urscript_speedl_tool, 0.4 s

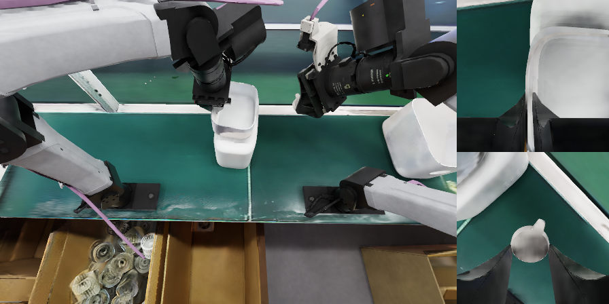R 178 375 281, -44 78 46, 73 1 68, 40. L -36 395 285, 5 93 37, 99 0 -14, 5. Camera 567, -1 92 39, 100 1 0

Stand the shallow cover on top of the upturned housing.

speedl(in_tool([0.000, 0.000, 0.000, 0.00, 0.00, 0.00]), a=5) # right
rq_move(169) # right
speedl(in_tool([-0.012, 0.005, 0.028, 0.01, 0.01, 0.00]), a=5) # left
rq_move(255) # left
